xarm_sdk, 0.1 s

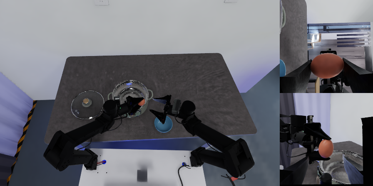R 259 -50 246, 34 94 0, 94 -34 0, 69. L 282 13 243, 42 -91 -1, 1 -1 100, 57. Camera -122 46 986, 53 -3 -85, -3 -100 2
right.set_servo_cartesian([258.9, -49.6, 246.0, -56.6, -89.8, -53.1])
right.set_gripper_position(642)
left.set_servo_cartesian([281.7, 12.9, 242.7, 90.8, 0.4, 24.6])
left.set_gripper_position(532)

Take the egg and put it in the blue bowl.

right.set_servo_cartesian([263.2, -38.4, 244.5, -42.1, -89.8, -67.5])
right.set_gripper_position(633)
left.set_servo_cartesian([281.8, 13.0, 243.4, 90.6, 0.3, 24.5])
left.set_gripper_position(473)
